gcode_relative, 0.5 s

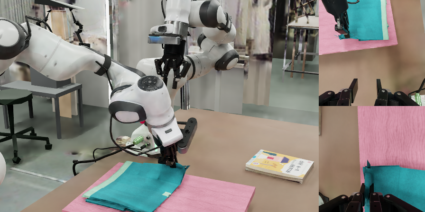R 255 111 159, 1 45 -89, 6 -89 -45, 12. L 151 297 368, 1 -31 -95, -100 5 -3, 37. Camera 819 -1105 776, -43 85 -30, 89 45 0

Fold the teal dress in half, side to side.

T1 G91 G1 X2.4 Y-33.4 Z31.7 A20.3 B1.3 C0.4 S0.0
T2 G91 G1 X0.0 Y0.0 Z0.0 A0.0 B0.0 C0.0 S37.8
